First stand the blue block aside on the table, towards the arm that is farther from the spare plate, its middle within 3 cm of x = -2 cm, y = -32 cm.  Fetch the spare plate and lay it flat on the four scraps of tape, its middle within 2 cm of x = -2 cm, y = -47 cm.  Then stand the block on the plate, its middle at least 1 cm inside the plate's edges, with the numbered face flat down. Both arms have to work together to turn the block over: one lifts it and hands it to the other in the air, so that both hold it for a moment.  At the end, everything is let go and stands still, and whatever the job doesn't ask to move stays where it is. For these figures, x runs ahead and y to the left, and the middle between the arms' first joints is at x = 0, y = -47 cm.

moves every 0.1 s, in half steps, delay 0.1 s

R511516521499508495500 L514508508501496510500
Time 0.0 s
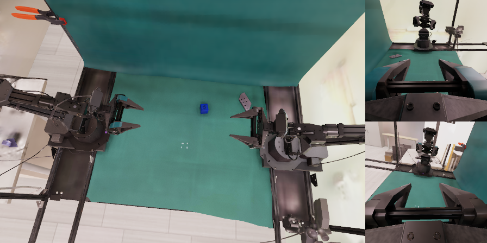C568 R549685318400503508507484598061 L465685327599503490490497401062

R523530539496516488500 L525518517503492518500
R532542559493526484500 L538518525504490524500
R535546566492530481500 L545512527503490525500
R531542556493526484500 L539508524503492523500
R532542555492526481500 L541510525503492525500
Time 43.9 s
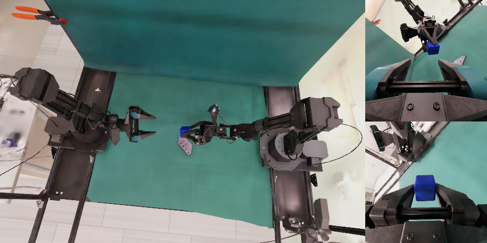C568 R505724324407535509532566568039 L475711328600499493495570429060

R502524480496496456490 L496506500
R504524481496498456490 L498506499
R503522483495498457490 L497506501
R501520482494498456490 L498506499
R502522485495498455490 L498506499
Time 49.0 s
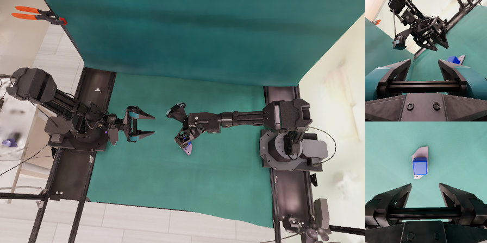C568 R514732320501600501576499565060 L474711328600499492495570429060

R509488493 L500506500
R509488493 L500506500
R509488493 L500504500
R509488493 L499504502
R506490494 L500504500
R503496495 L500504500
R503500495 L500504500
L500504500
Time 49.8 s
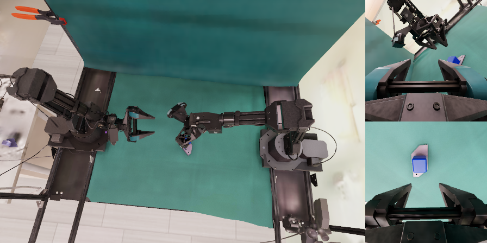C568 R515731320501600500575499566060 L474711328600499492495570429060

L500504500
L500504500
L500504500
L500504500
L500504500
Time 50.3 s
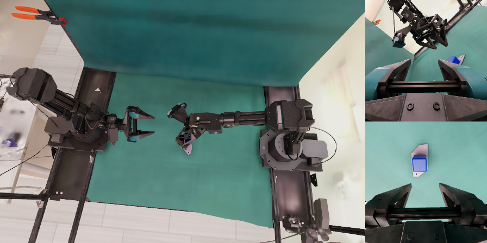C568 R515731319501600500575499566060 L474711328600499492495570429060

L500504500
L500504500
hold
hold
hold
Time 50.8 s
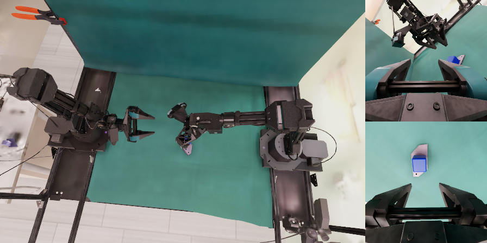C568 R515731319501600501576499566060 L474712328600500492495570429060

hold
hold
hold
hold
hold
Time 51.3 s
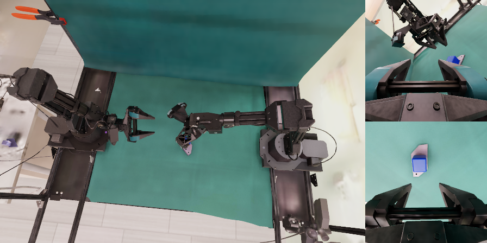C568 R515731319501600501576499566060 L474712328600500492495570429060

done
